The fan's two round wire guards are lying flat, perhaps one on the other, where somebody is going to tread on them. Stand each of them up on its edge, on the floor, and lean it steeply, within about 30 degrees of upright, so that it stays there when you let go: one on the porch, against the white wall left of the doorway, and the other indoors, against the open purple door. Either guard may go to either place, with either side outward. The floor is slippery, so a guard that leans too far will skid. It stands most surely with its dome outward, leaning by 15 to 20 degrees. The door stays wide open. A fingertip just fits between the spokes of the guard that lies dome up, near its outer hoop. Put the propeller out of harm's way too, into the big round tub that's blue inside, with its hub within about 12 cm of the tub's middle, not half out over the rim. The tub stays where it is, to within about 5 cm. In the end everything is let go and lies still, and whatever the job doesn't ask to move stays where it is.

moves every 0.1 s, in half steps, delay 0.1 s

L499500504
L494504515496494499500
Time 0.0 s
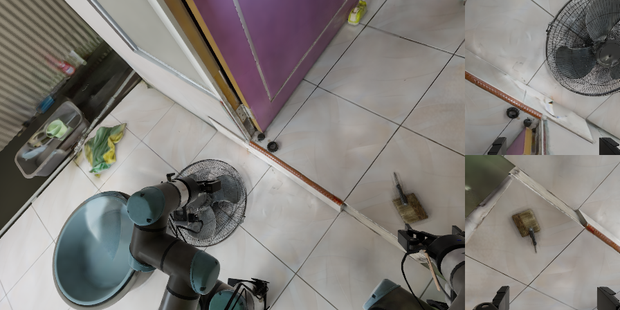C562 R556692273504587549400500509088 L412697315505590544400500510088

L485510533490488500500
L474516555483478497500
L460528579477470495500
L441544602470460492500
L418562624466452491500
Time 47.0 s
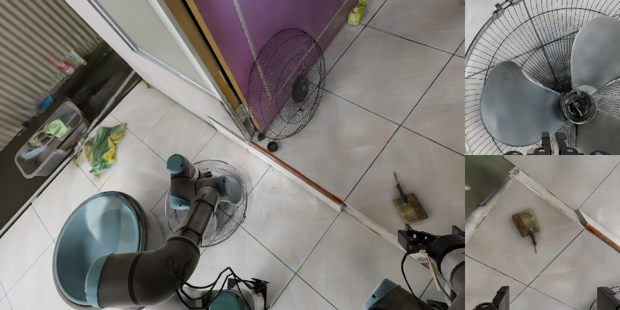C562 R556692273504587549400500509088 L368792338494600501410495456008

L403610450498506488500
L434576464499504492500
L462546478
L480524489
L491512495
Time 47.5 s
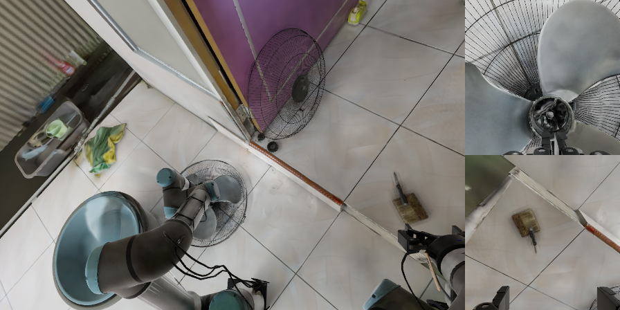C562 R556692273504587549400500509088 L356805332500600500409500458008

L495506497
L498504498
hold
hold
hold
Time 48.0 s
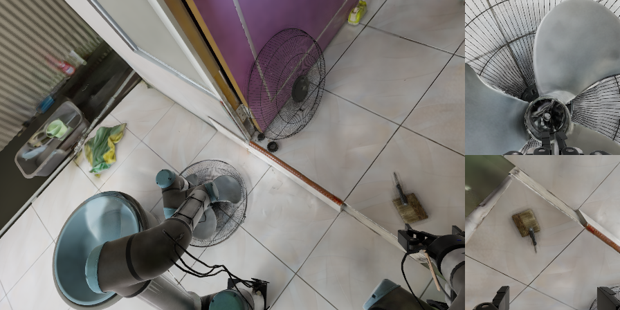C562 R556692273504587549400500509088 L355806332500600500409500458008

hold
hold
L502504500500500500540
L504508497500500500540
L505516495500500500540
L507524493500500500540
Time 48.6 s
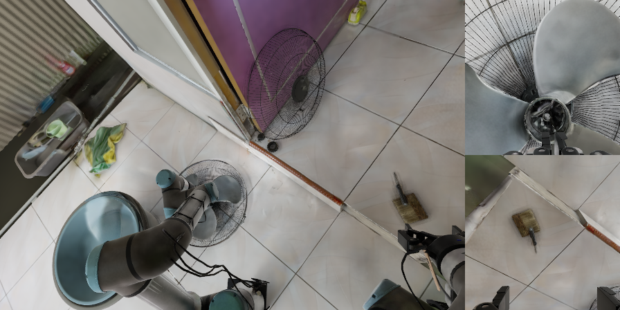C562 R556692273504587549400500509088 L356806332500600500409500458013

L507534491500500500540
L507538491500500500540
L505536493500500500540
L503536495500500500540
L504534497500500500533
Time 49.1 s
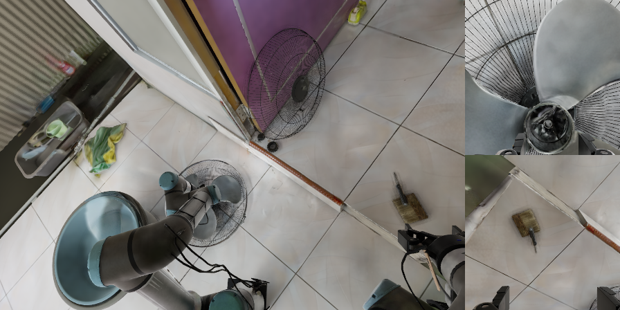C562 R556692273504587549400500509088 L356811330500600500409500458067

L502534498500500500520
L502534498500500500507
L502528498
L500526500
L500524500
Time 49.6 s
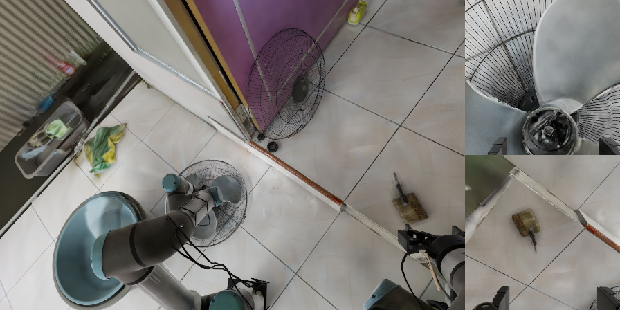C562 R556692273504587549400500509088 L357816330500600500409500458087

L500522500
L500520500
L500520500
L500518500
L500516500
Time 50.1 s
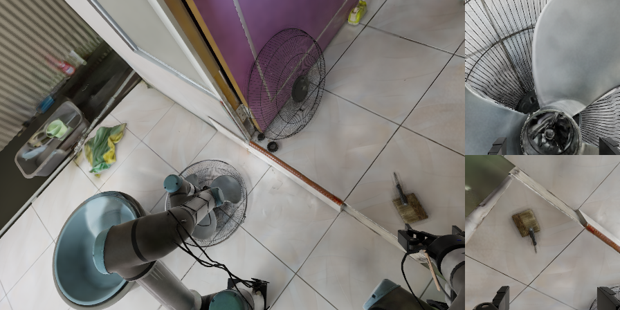C562 R556692273504587549400500509088 L357819330500600500409500458087

L502514498
L502514498
L502510498
L500510500
L500508500
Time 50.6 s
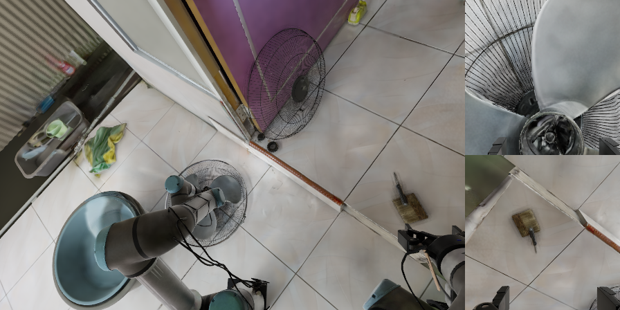C562 R556692273504587549400500509088 L357821330500600500409500458087

L500508500
L500508500
L500508500
L500508500
L500508500
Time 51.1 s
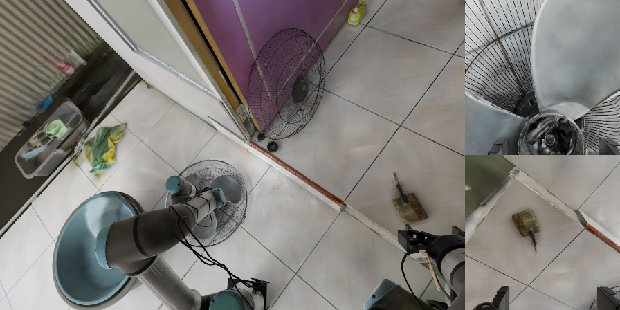C562 R556692273504587549400500509088 L357822330500600500409500458087

L500508500
L500508500
L500508500
L500508500
L500508500
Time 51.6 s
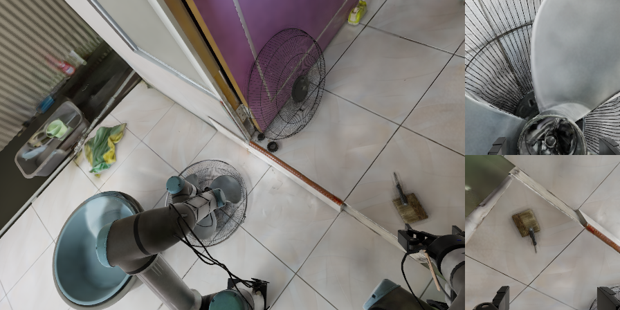C562 R556692273504587549400500509088 L357823330500600500409500458087

L500506500
hold
hold
hold
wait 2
L500498500500500500460
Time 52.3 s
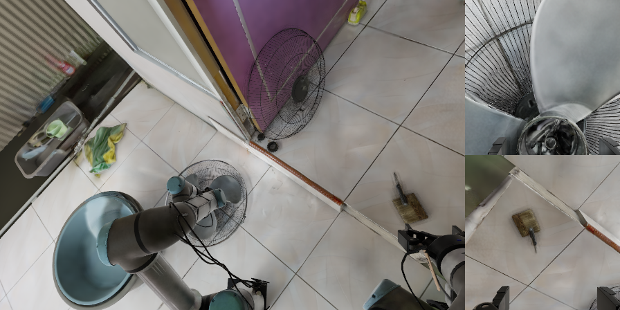C562 R556692273504587549400500509088 L357824330500600500409500458087

L500498500500500500460
L500498500500500500460
hold
L500498500500500500460
L500498500500500500460
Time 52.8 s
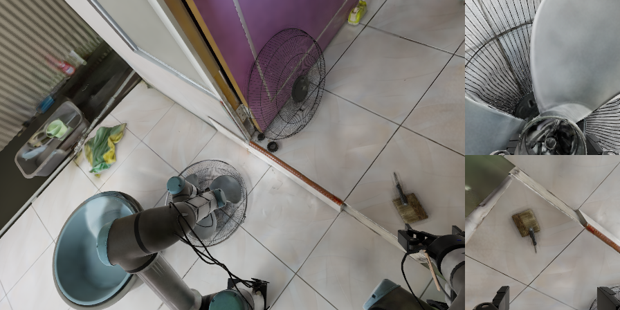C562 R556692273504587549400500509088 L357824330500600500409500458063

L500500500500500500460
L500500500500500500460
L500500500500500500460
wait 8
L500474500
L500450500
L500410500
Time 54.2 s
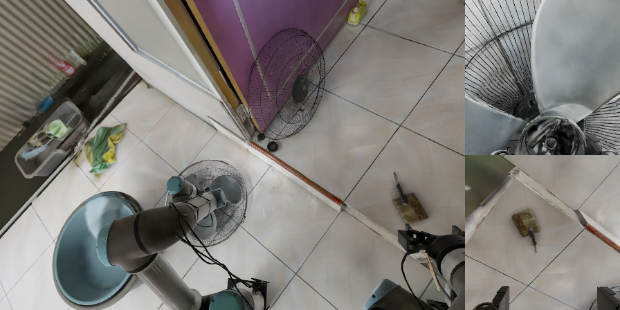C562 R556692273504587549400500509088 L357823330500600500409500458062

L500378500
L500354502
L500340502
L500334502
L500330500
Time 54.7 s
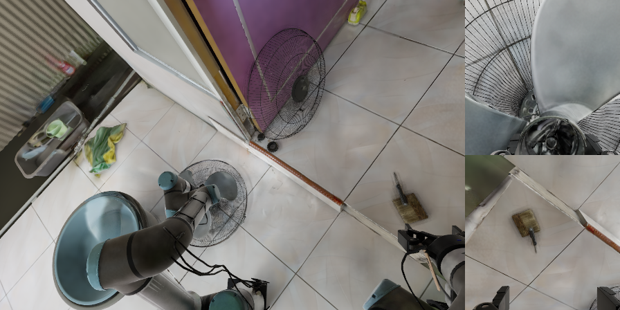C562 R556692273504587549400500509088 L357806330500600500409500458062

L500328500
L500328500
L498328498
L496328499
L487330494
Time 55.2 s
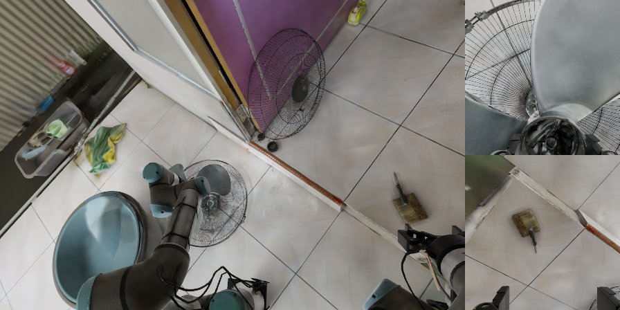C562 R556692273504587549400500509088 L357778330500600500409500458062

L480334489
L482374489
L487414492
L491450495
L496474499
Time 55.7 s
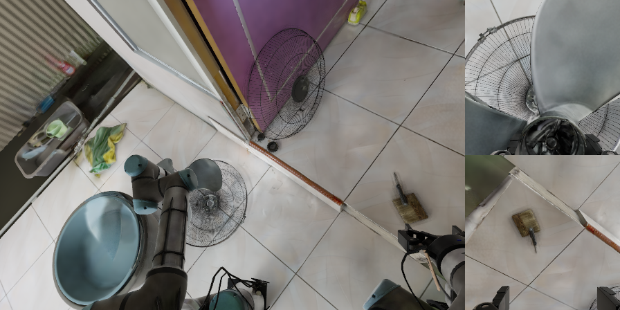C562 R556692273504587549400500509088 L354758329500600500409500458062

L496488501
L498494500
hold
hold
hold
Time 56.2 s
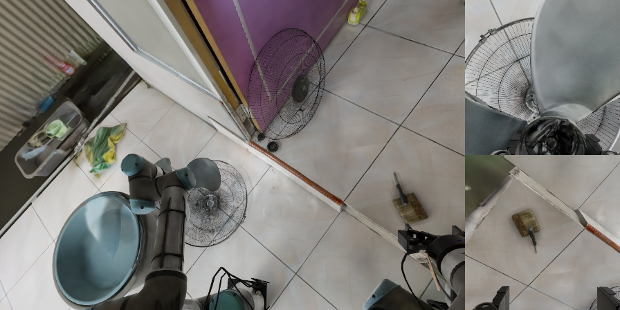C562 R556692273504587549400500509088 L354757329500600500409500458062

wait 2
L486500502
L444494505500498500490
L379488505500494500490
L301484497500490500490
L223482476498484500490
L263486474498486500490
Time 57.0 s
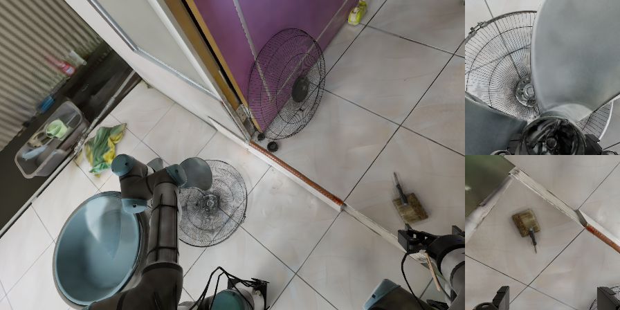C562 R556692273504587549400500509088 L337755330500600500410500456062

L214488442498484500490
L285494448500488500490
L233498408500486498490
L296500423500490498490
L243506374500486498490
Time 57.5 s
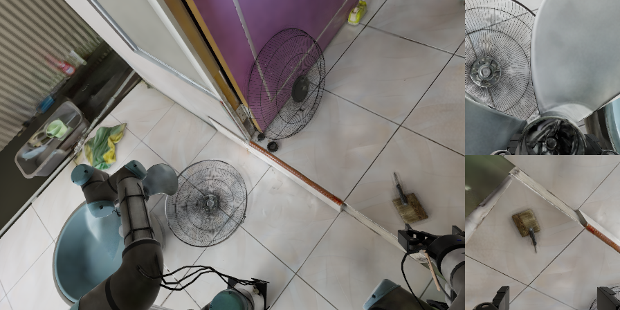C562 R556692273504587549400500509088 L299753321500600500414500449062

L303506395500490500490
L262512347500488500490
L319512376500490500490
L290518332500488500490
L344516369500490500490
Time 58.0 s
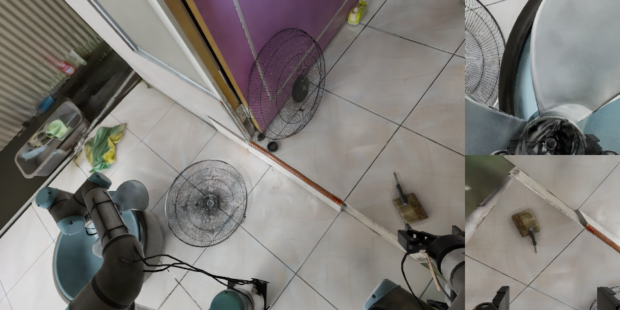C562 R556692273504587549400500509088 L267754303500600500417500444062

L331518338500490498490
L342520330498490498490
L367518349498492498490
L405516387500494498490
L442512428
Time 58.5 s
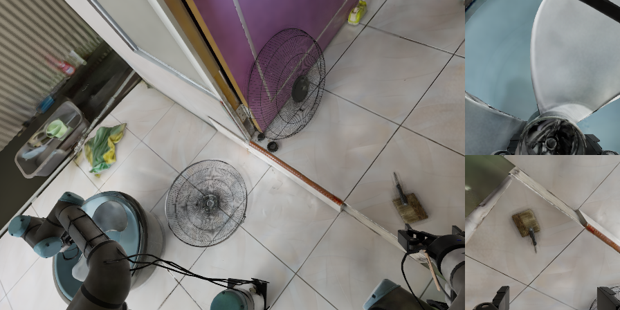C562 R556692273504587549400500509088 L243756280500600500420500440062

L469508460
L487506482
L495506491
L497504496
L500504498
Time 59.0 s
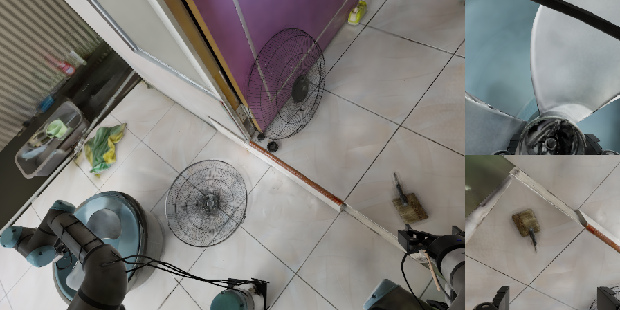C562 R556692273504587549400500509088 L239757275500600500420500439062

hold
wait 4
L496542503
L490634502
L491722495
L493702495
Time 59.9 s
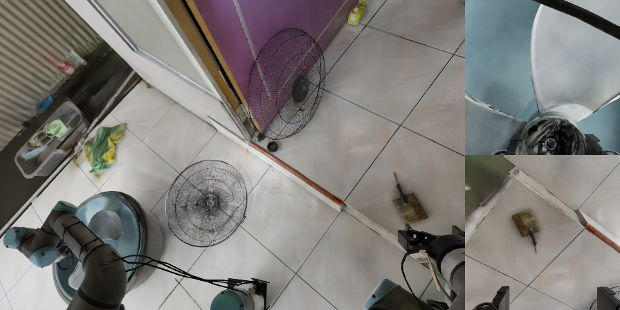C562 R556692273504587549400500509088 L239766275501600500421501439062

L500694490
L503632491
L503584493
L503546495
L501524496
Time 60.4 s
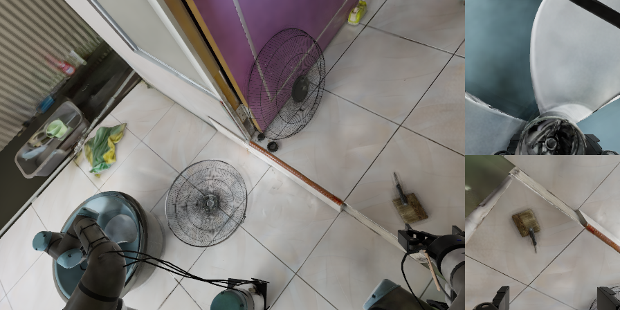C562 R556692273504587549400500509088 L239789274501600500420501439062

L500512498
L500504498
hold
hold
hold
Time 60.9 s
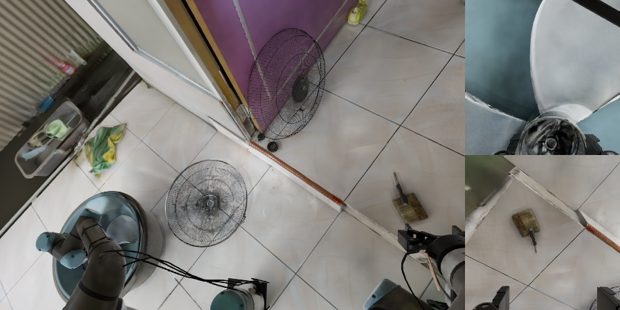C562 R556692273504587549400500509088 L239790274501600500421501439062

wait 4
L498496500
hold
L498500500
L500504500
L500506500
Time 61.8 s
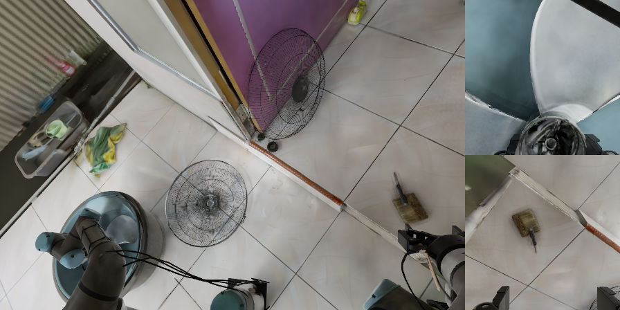C562 R556692273504587549400500509088 L238790274501600500421501439062

L500508500
L500510500
L502512500
L502514500
L502516500
L502516500
L502516500
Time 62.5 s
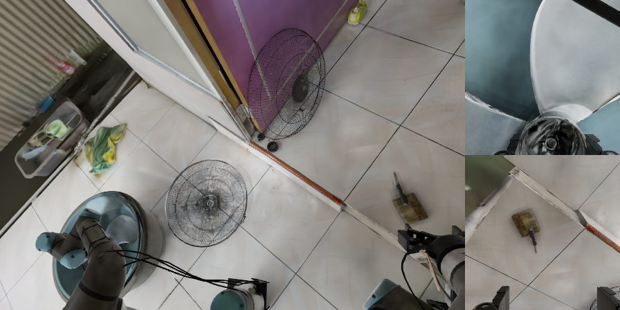C562 R556692273504587549400500509088 L238790274500600500421500439062

L502516500
L502516500
L502516500
L502516500
L502514500
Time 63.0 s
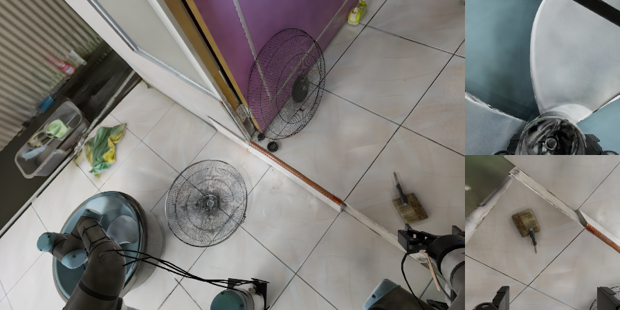C562 R556692273504587549400500509088 L238792274500600500421500439062

L502512500
L502512500
L502512500
L500500500
hold
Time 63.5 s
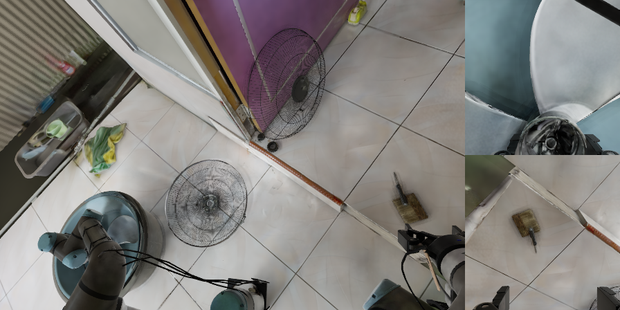C562 R556692273504587549400500509088 L238793274500600501420500439062

L500498500
L502496500
hold
hold
hold
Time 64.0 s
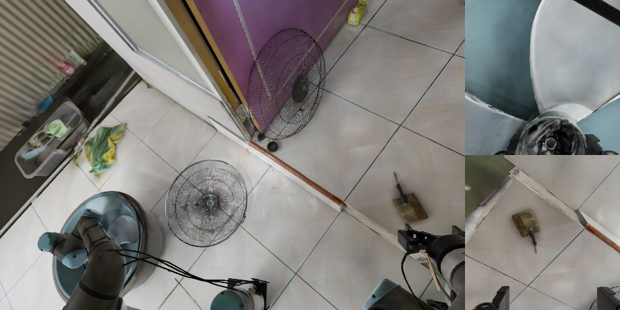C562 R556692273504587549400500509088 L238793274501600500420501439062

L500498500500500502526
L500498500500500502526
L500498500500500502526
L500498500500500500526
L500498502500500500524
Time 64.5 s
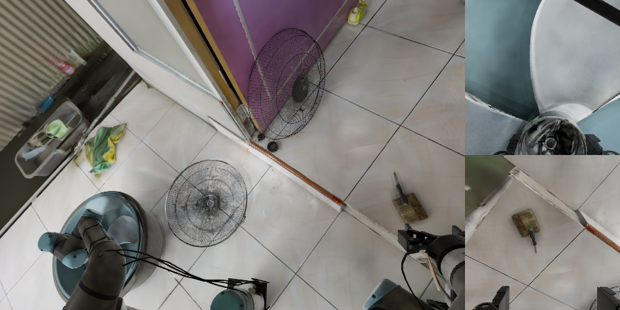C562 R556692273504587549400500509088 L238792274500600500420500439078

L500498502500500500509
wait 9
L500470498
L500440498
L500400500
L502370500
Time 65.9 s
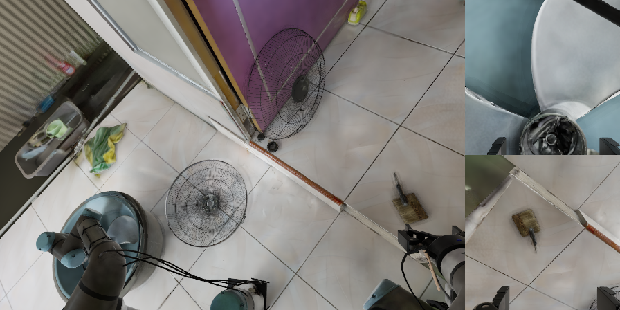C562 R556692273504587549400500509088 L238788274500600500420500439088

L511352504
L519342507
L539344516
L555348526
L572356533
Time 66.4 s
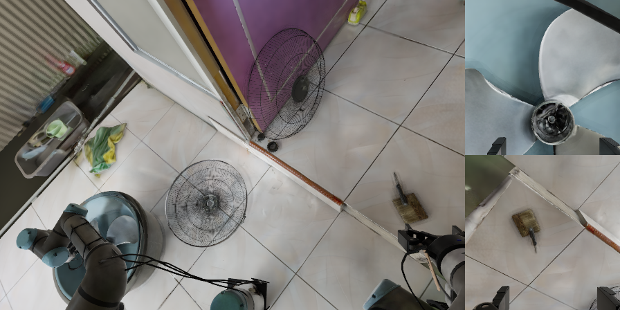C562 R556692273504587549400500509088 L241766275500600500420500439088

L585362539
L592368542
L598372543
L576404533
L552436522
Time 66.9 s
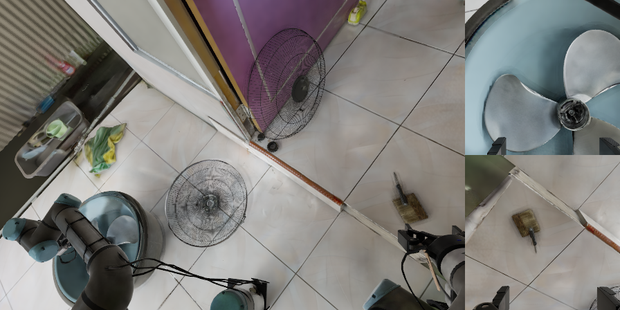C562 R556692273504587549400500509088 L254745282500600500420500439088

L530464511
L515484506
L509494503
L504498501
hold
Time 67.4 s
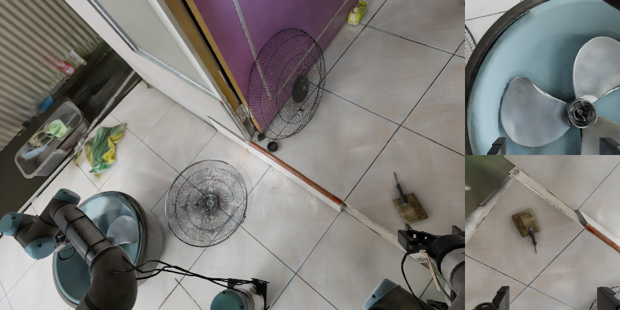C562 R556692273504587549400500509088 L257740283500600500420500439088

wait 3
L501506508
L509520533498500502500
L524542573497498505500
L545568622495496509500
L571596671492496511500
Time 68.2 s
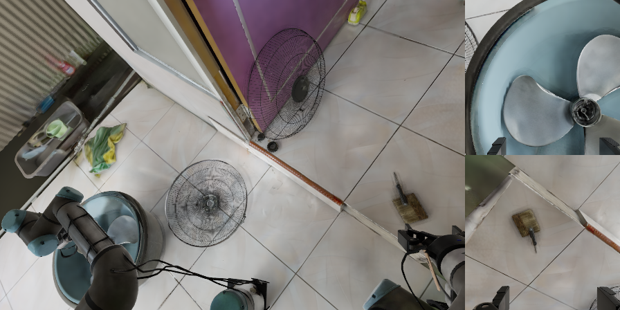C562 R556692273504587549400500509088 L259743289499600499421499439088

L604622712490494516500
L590602674494496513500
L620616696495494517500
L653630715495494521500
L630606674497494517500
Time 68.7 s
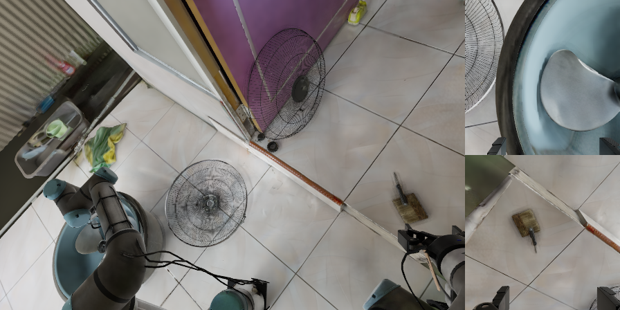C562 R556692273504587549400500509088 L274759317491599495423490437088

L670624694499494522500
L631592639500496516500
L675610661503494522500
L636584618502496516500
L688604639507494521500
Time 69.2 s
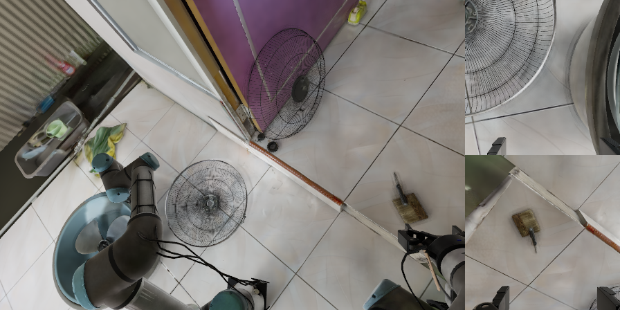C562 R556692273504587549400500509088 L297775343481598495426482435088

L736620647512494524500
L699600619511494521500
L739610617516494522500
L678580579513496516500
L715588578517496518500
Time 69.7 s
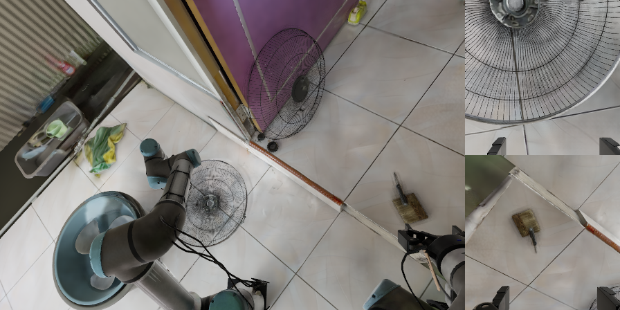C562 R556692273504587549400500509088 L328790362470595500430478432088

L744594569523496519500
L700576552521496515500
L721578540525496516500
L727576525526496514500
L735574514530498513500
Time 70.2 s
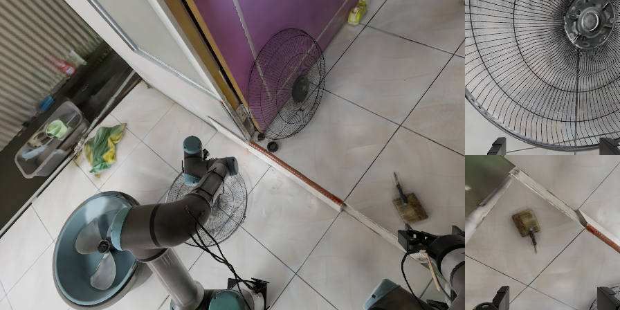C562 R556692273504587549400500509088 L360802371462592509434480428088

L729568503532498511500
L703556493530498508500
L666544486525498506500
L621530487519498503500
L577520490512500502500
